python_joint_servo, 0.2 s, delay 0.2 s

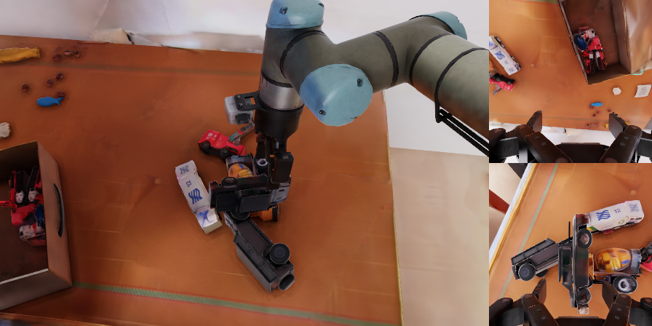R joints 113 -79 97 -99 -77 98, 391 -6 181, -23 14 -96, 95 27 -18, 74. L joints 72 -126 113 -103 -83 -15, 370 441 401, 44 -1 -90, 1 100 -1, 88. Camera -7 -16 856, 52 7 -85, 4 -100 -5
right.servo_j([1.978, -1.378, 1.699, -1.736, -1.351, 1.718])
right.gripper.move(0.074)
left.servo_j([1.260, -2.200, 1.967, -1.789, -1.452, -0.260])
left.gripper.move(0.088)

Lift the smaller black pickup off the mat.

right.servo_j([1.988, -1.366, 1.736, -1.785, -1.349, 1.729])
right.gripper.move(0.072)
